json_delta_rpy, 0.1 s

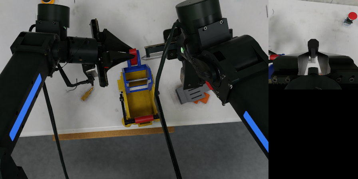R 513 -72 217, 56 10 -82, 17 -99 0, 18. L 492 38 172, 8 -90 -42, -97 -17 16, 16. Camera 261 33 759, 24 -1 -97, -2 -100 0

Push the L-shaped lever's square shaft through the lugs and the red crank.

{"right": {"position": {"x": -0.6, "y": 3.0, "z": -0.2}, "rotation": {"roll": -0.3, "pitch": 0.0, "yaw": -0.4}, "grip": 0.00}, "left": {"position": {"x": 0.0, "y": 0.3, "z": -0.3}, "grip": 0.00}}
